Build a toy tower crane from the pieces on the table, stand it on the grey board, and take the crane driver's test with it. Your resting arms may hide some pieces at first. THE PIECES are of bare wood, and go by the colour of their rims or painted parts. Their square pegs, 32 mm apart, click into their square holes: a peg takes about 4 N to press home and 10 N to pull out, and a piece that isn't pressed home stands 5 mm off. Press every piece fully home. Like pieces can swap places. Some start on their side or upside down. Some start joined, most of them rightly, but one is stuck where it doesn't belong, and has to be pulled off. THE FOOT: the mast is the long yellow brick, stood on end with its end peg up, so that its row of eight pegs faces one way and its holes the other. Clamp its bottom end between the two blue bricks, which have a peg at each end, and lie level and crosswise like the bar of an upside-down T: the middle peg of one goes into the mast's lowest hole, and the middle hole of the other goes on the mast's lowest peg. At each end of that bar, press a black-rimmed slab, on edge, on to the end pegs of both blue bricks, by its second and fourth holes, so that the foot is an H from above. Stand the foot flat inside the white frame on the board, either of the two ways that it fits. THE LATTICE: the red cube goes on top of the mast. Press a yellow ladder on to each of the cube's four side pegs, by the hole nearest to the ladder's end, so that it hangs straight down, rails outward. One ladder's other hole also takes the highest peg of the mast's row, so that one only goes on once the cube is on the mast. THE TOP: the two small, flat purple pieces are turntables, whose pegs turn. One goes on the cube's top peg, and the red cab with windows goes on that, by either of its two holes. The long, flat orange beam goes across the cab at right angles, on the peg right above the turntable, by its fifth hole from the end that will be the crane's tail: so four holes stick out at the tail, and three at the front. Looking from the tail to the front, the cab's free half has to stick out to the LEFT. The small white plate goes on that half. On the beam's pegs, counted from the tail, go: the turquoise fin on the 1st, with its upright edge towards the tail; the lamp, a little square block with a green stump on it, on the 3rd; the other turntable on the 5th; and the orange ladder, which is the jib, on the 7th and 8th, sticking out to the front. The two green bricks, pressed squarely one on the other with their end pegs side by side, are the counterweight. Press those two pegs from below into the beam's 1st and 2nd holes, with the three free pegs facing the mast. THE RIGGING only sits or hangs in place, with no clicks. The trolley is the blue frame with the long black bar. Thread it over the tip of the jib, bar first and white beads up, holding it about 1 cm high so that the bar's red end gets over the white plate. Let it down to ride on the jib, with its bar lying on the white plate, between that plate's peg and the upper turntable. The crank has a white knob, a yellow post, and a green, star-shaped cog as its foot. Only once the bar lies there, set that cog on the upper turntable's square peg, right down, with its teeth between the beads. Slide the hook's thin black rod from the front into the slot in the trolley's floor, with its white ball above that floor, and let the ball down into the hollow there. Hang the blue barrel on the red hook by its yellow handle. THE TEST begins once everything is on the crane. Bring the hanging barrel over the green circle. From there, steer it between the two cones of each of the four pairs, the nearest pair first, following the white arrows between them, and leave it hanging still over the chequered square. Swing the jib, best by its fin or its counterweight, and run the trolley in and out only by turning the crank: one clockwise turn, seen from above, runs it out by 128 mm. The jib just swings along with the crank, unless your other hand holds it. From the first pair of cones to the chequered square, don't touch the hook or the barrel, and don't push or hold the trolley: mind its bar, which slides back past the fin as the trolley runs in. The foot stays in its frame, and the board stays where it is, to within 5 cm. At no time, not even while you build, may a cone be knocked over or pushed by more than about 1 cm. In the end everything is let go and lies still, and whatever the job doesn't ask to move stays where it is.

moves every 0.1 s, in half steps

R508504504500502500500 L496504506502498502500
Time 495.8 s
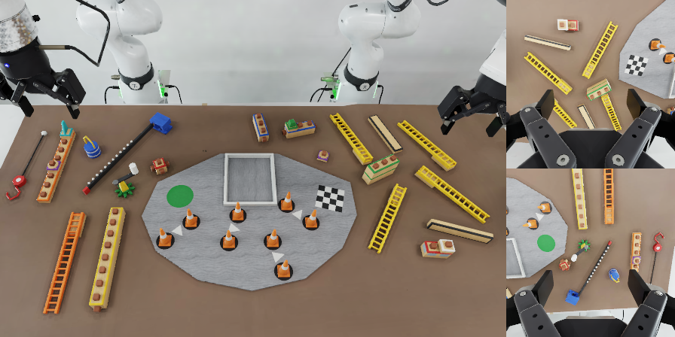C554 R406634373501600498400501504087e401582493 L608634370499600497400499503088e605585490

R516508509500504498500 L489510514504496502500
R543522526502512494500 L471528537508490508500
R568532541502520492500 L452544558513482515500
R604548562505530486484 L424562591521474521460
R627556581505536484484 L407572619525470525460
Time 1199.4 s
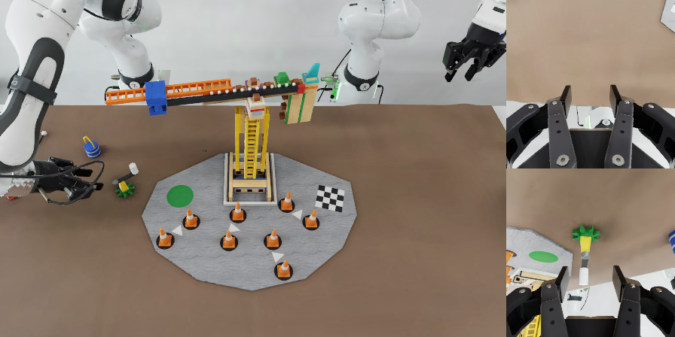C554 R404702383552572546434500575055e409605452 L631647430500600500401500490050e611586548

R534534509506522498500
R522512505502518496500
R518504501500516496500
R514502499498516496500
R514500499498516496500
R514500499498514496500
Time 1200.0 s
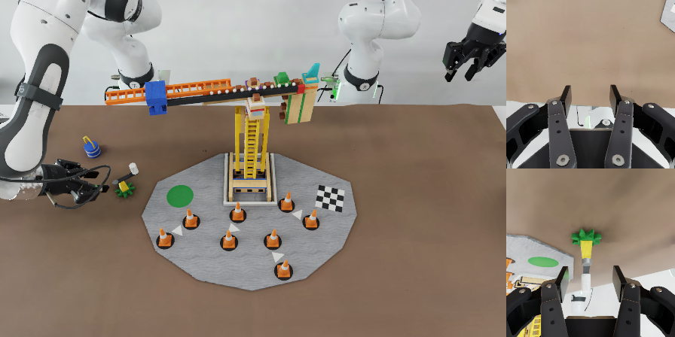C554 R406704384553571546436498577055e409605452 L631647430500600500401500490050e611586548

R514500499498514496500
R512498502498512496500
R510496502498508496500
R508492502498506496500
R504494500
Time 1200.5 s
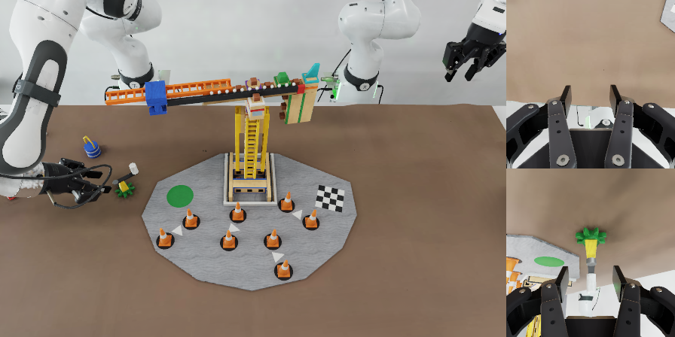C554 R408705384557571543440499580055e409604453 L631647430500600500401500490050e611586548

hold
hold
R496504498
R496504498
R498504498
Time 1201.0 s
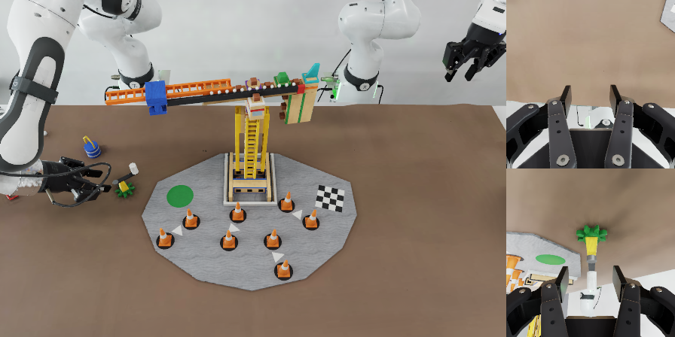C554 R408704384558570542441500581055e408603454 L631647430500600500401500490050e611586548

R498504498
R498504498
R498504498
R498504498
R498504498
R498504498
R498504498
R498504498
R498504498
R498502498
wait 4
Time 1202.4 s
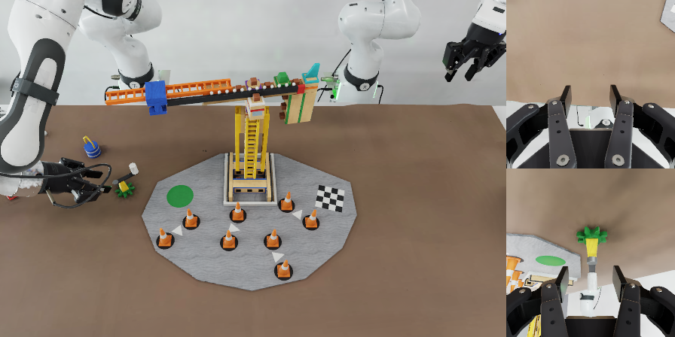C554 R408704383557571542441500581055e408603454 L631647430500600500401500490050e611586548

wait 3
R502504506
R506510508
R515520515
R525532523
R531536525
R533538527
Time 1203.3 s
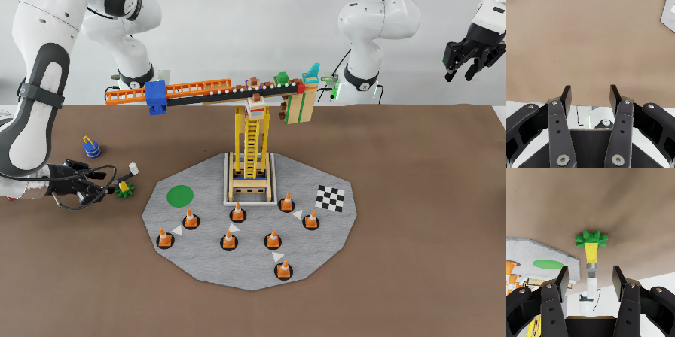C554 R410708385557570543441499580055e409604453 L631647430500600499401500490050e611586548

R531532525
R529528525
R527524523
R525520523
R521514519
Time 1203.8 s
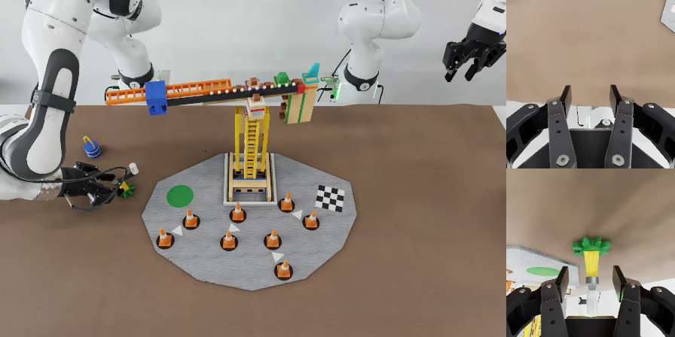C554 R413714388556570543440498580055e411604454 L631647430500600500401500490050e611586548

R519508517
R516502513498500498472
R514498511498500498472
R512498510498500498467
R512498510496500498482
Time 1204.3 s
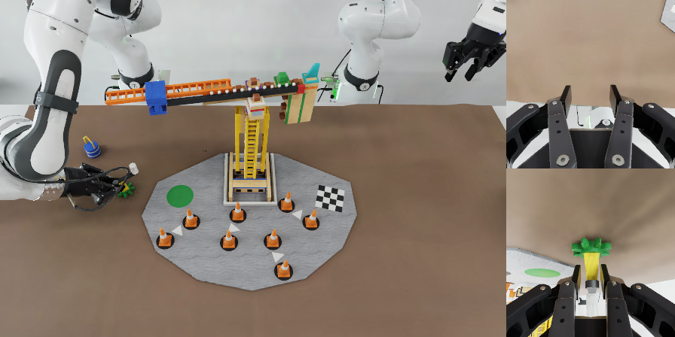C554 R414715388556570544440498580024e412604454 L631647430500600500401500490050e611586548

R512498510496500498490
R510496510498500498495
R510494508498502498492
R506492506
R504492504498502500483
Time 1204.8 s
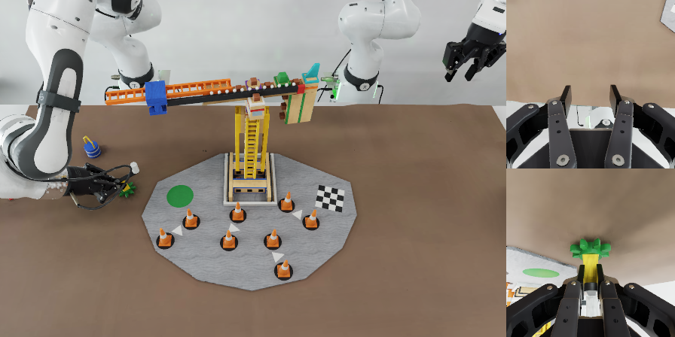C554 R415715389557570543440499580016e412603455 L631647430500600500401500490050e611586548

R502492502498500500484
R500496500500500500484
hold
R498504500
R498504500
R496504500
R496504498
R496504498
R496504498
R496504498
R496504498
R496504498
R496504498
R496504498
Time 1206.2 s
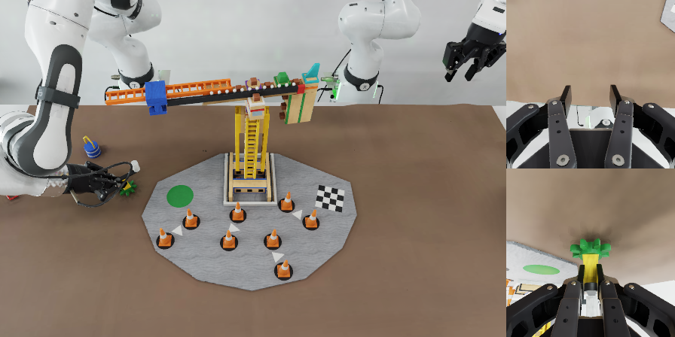C554 R416714390557570542440500580016e411602456 L631647430500600499401500490050e611586548

R496502498
R496500498
R496498498
R496498498
hold
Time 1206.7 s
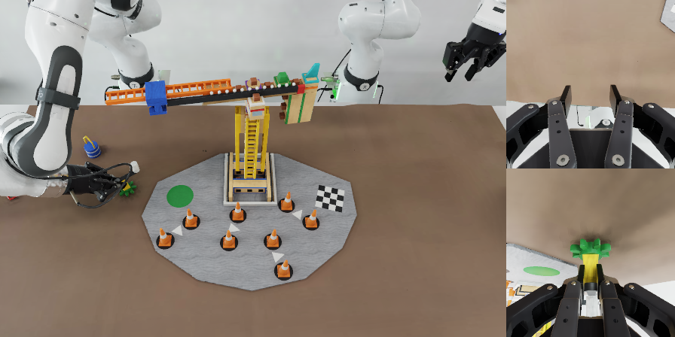C554 R415714389557571542440500580016e411602455 L631647430500600499401500490050e611586548

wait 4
R502494502
R502490502
R502472502
R502456502
R505432514
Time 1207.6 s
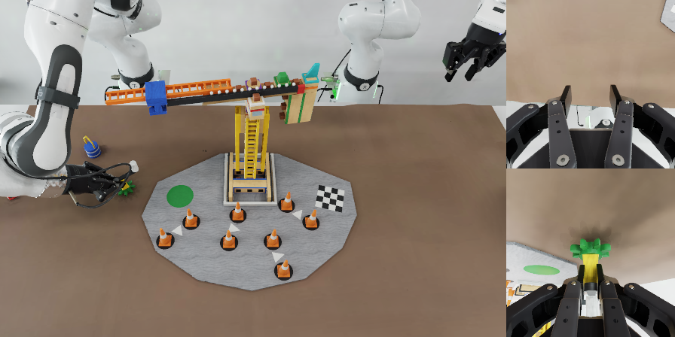C554 R415712389556571544440498580016e411601456 L631647430500600499401500490050e611586548

R509410524
R520390559498506498490
R531378587496508498490
R545374628496510496490
R558374656494512494490
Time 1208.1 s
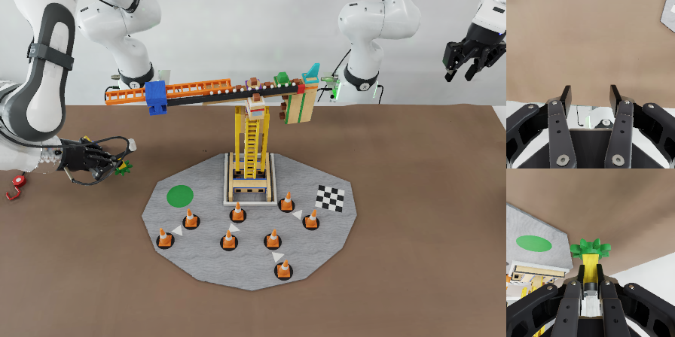C554 R416695398554572544441495581016e405592471 L631647430500600499401500490050e611586548

R567378673492514492490
R571380681492514492490
R581378671492514490490
R590378656490514490490
R603374624490514492490
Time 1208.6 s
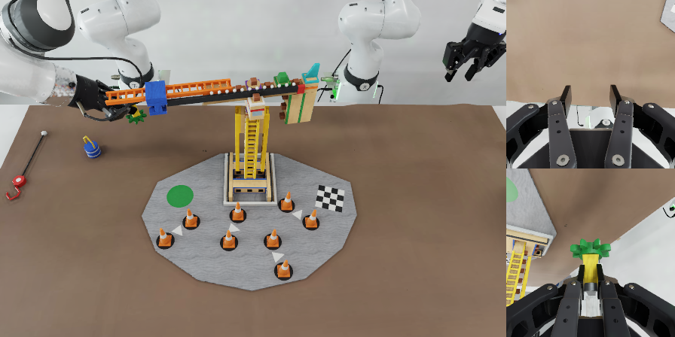C554 R428671423558571539448495585016e387582508 L631647430500600499401500490050e611586548

R608372596490514494490
R613370570492514496490
R620366551494516496490
R627366533496516492490
R629364519498516490490
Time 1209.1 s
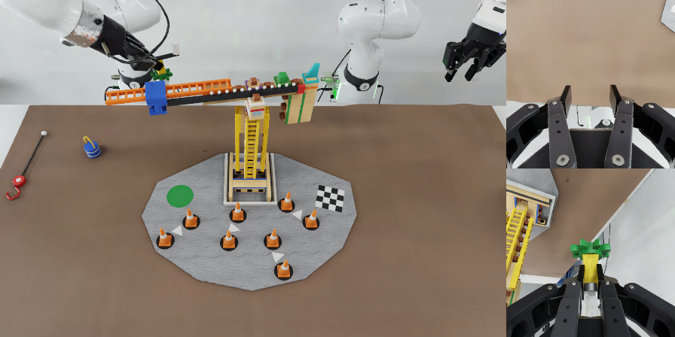C554 R448644433560574531456498590016e379585528 L631647430500600499401500490050e611586548

R632372491498516490490
R635378469500516490490
R638390441500516490490
R643402415502516490490
R648410394504516492490
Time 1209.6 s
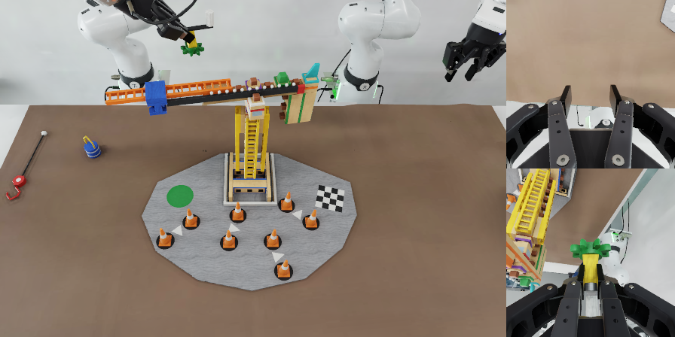C554 R470621427565573522467501594016e384583523 L631647430500600499401500490050e611586548

R651416382506516492490
R651418380506516492490
R649418382504516492490
R630436397504514492490
R613454412502512492490
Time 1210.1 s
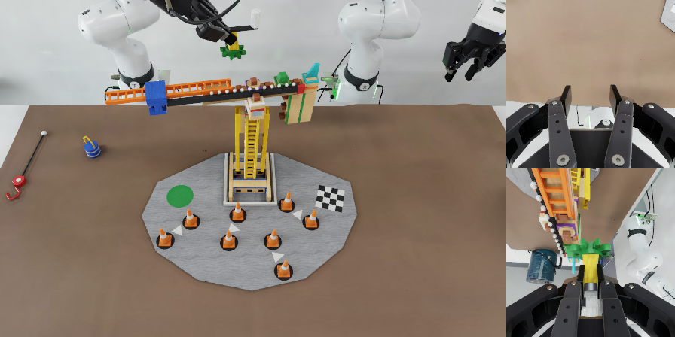C554 R494609407567572517477499597016e398580504 L631647430500600499401500490050e611586548

R582488439502508492490
R560512460502506492490
R537528481502504492490
R524532495500502490490
R518526503500502490490
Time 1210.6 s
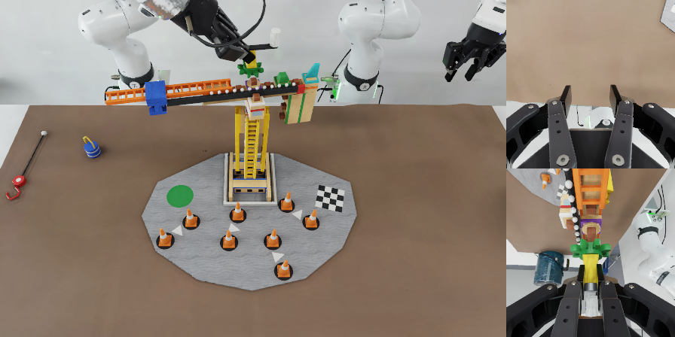C554 R502614399567573515480498598016e405581496 L631647430500600499401500490050e611586548

R514522509498500490490
R514514511498500490490
R512506510498500490490
R512500510498498488490
R512496512498498488490
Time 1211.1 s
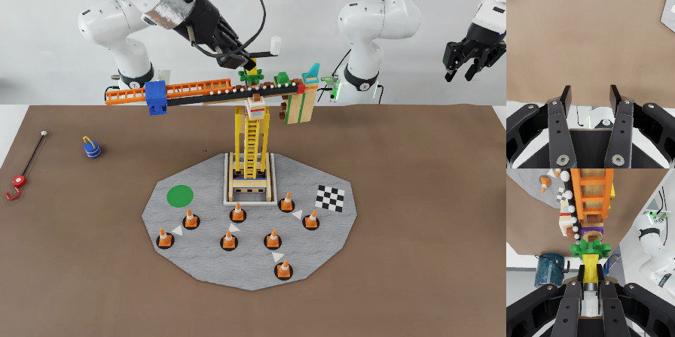C554 R502617399567573516481497598016e405581496 L631647430500600499401500490050e611586548

R512494510496498488490
R510494510496500490490
R510494510496500490490
R508496512498500492490
R501494514498498494490
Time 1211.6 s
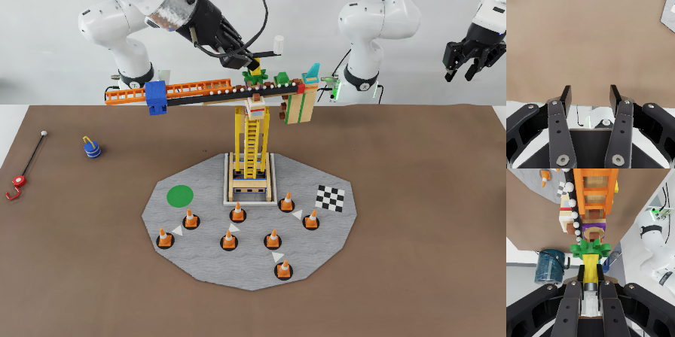C554 R504617399569570515480499598016e405581497 L631647430500600499401500490050e611586548

R498494510
R494494506
R496498502
hold
hold
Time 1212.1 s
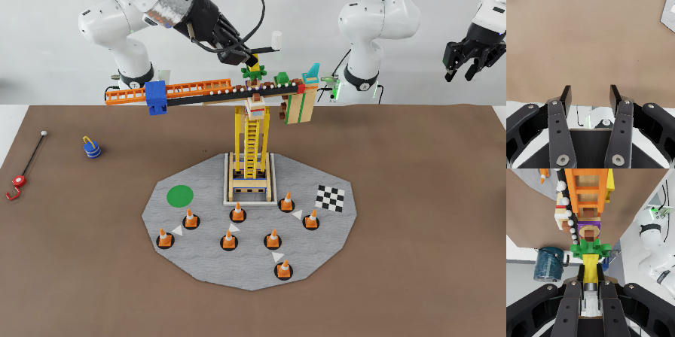C554 R503616400570569515480499598016e403581498 L631647430500600499401500490050e611586548

R502502496
R502500496
R502500496
R502500496
R502500496
R502500496
R502500496
R502500496
R502500496
R502500496
R502500496
R502500496
R502500496
R502504494502502502490
R502506494
R500508496
R500510496
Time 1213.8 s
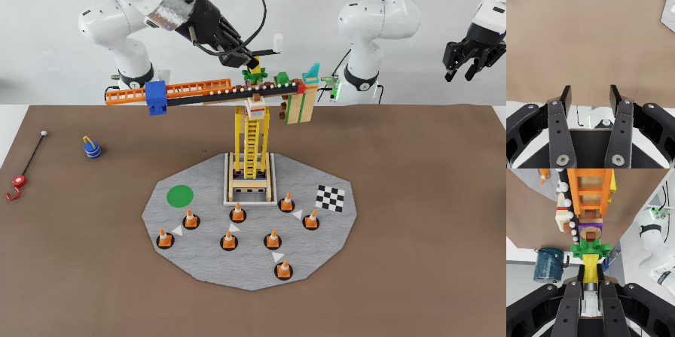C554 R504617400570570515480499598016e404581498 L631647430500600499401500490050e611586548

R498508498
R498508498
R498506500
R498504500
R496504502
R496502502
R496502502
R496502502
R496502502
R496504502
R496502502
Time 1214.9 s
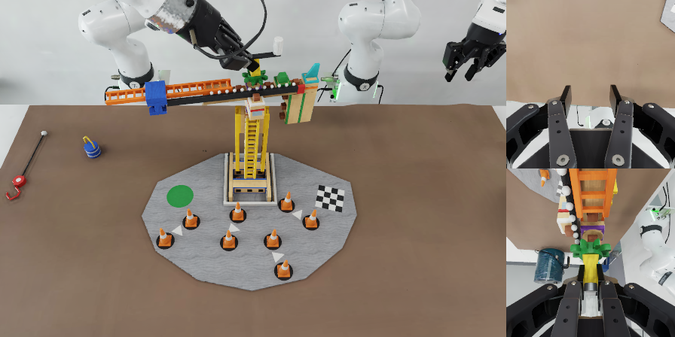C554 R504618399570570515480499598016e404581497 L631647430500600499401500490050e611586548

R498502504
R498500504
R498500504
R498498504
R498498504
R498498504
R498498504
R498498504
R498498504
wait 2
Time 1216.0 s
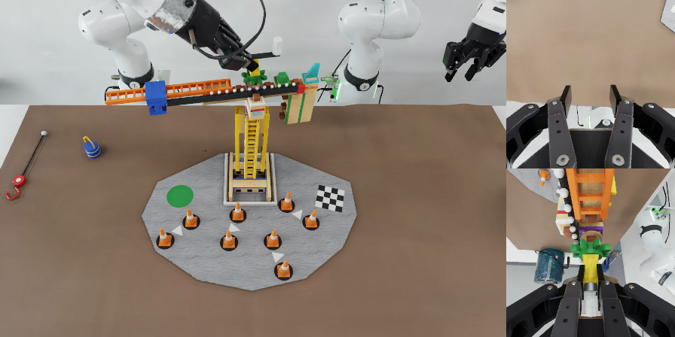C554 R503618400570570515481499598016e404581498 L631647430500600499401500490050e611586548

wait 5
R500502500
R500504500
R500506500
R498506500
R498508500
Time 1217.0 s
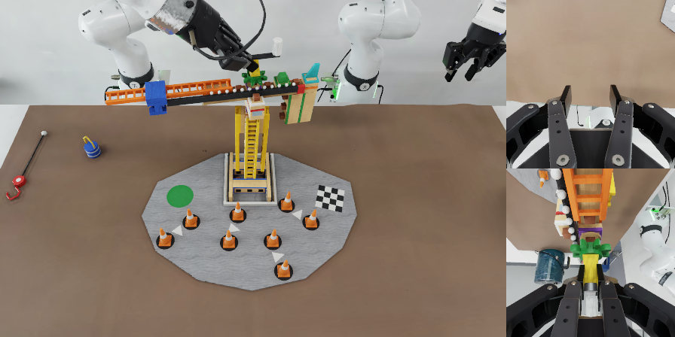C554 R503619400570570515481498598016e404581498 L631647430500600499401500490050e611586548

R498506500
R498506500
R498504500
R498504500
R498504502
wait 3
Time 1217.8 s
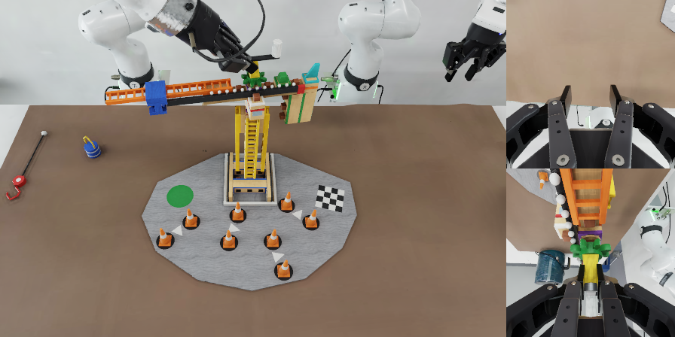C554 R503620400570570515481498598016e403581498 L631647430500600499401500490050e611586548

hold
hold
hold
hold
R500498500500494500490
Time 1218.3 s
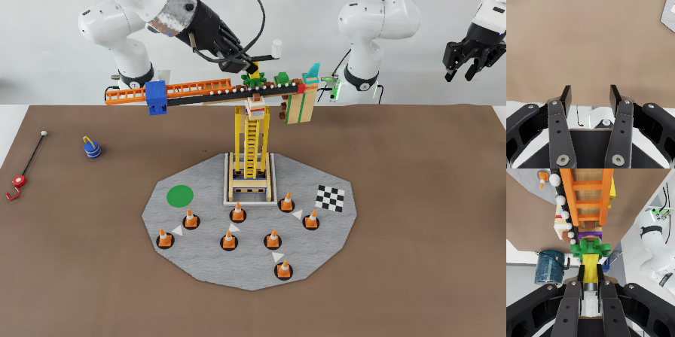C554 R503620400570570515481498598016e403581498 L631647430500600499401500490050e611586548

R500496500500492500490
R500496500500486502490
R500496498502482502490
R502496496504478502490
R504498488504476502490
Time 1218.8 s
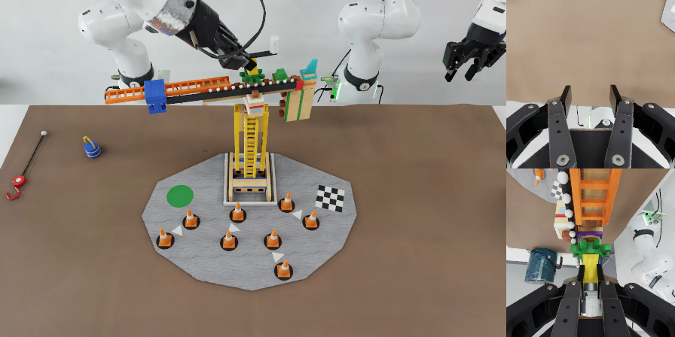C554 R502620402568570520473500596016e404581497 L631647430500600499401500490050e611586548

R507500484504478502490
R509502480504480500490
R509504482504486500490
R509506484504492500490
R506506488506494500490
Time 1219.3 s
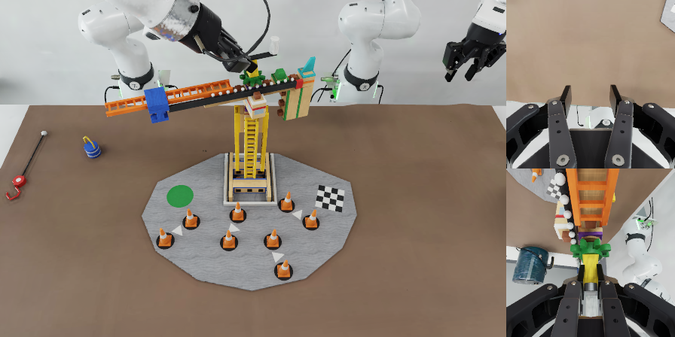C554 R503620401566571524465500594016e407582493 L631647430500600499401500490050e611586548

R504506492506496500490
R504508492506496500490
R504508492506496500490
R504510492506496500490
R504512494506496500490
R504512494506496500490
R502512494506496500490
R502512494506496500490
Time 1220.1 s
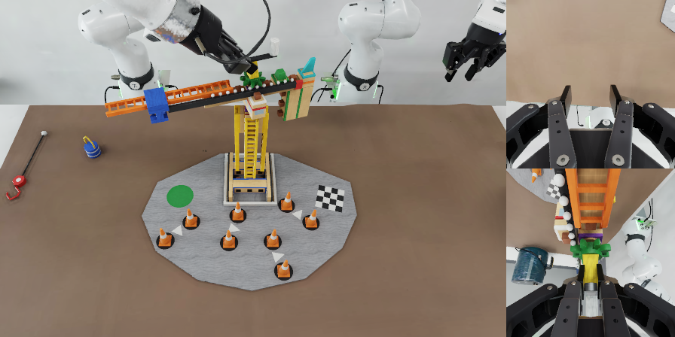C554 R503621401566571525465500594016e407582493 L631647430500600499401500490050e611586548

R502510494506496500490
R502510494506496500490
R502510494506496500490
R504508494
R504504494
R504504496
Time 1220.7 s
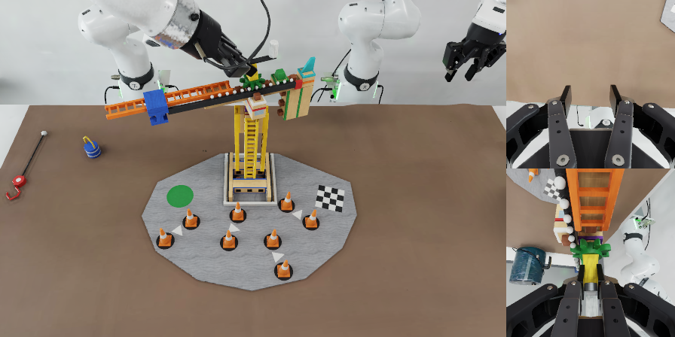C554 R503622400566570527464498593016e408583491 L631647430500600499401500490050e611586548

R504502498
R504502498
R504502500
hold
hold
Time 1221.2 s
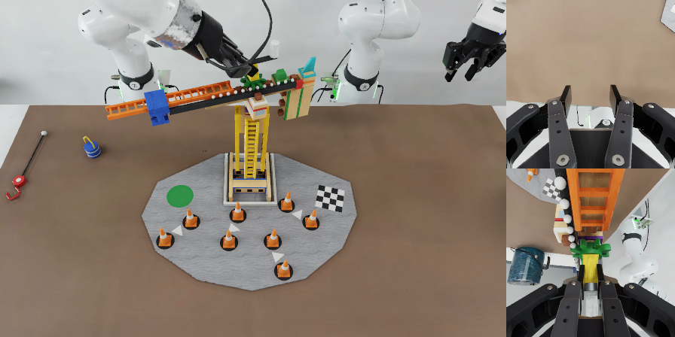C554 R503622400566570528463498593016e409583490 L631647430500600499401500490050e611586548

hold
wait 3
R500500498
R500500498500502500534
R500500498500502500534
R500500500500502500534
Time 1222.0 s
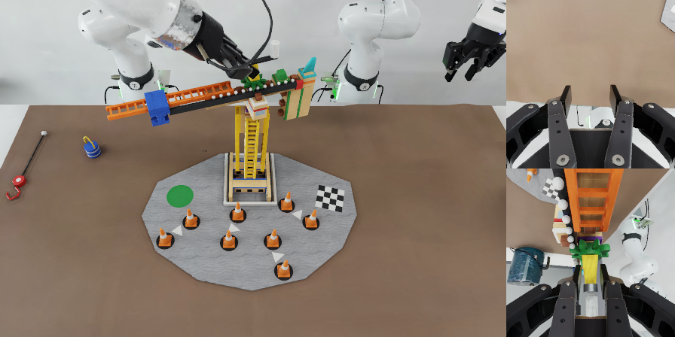C554 R503623400565570528463497593031e409583490 L631647430500600500401500490050e611586548

R500498498500502500524
R498494498498502500513
R498492498
R496492500
R496492502
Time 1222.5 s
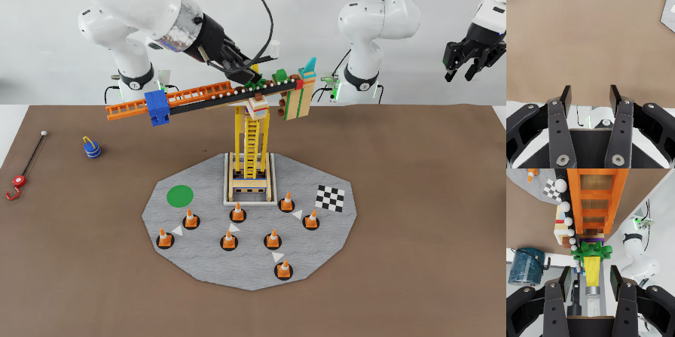C554 R503623400566570528463498593049e409583490 L631647430500600500401500490050e611586548

R496494502
R496494504
R496494504
R496496502
hold
hold
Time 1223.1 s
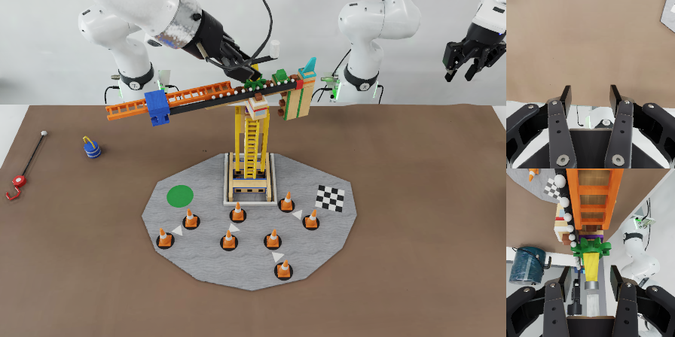C554 R503622400566570527464498593049e409583490 L631647430500600500401500490050e611586548

R498504502
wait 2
R496500500
R494496500
R482482493
R468468489
R443446484500498500521
R423430479498496502521
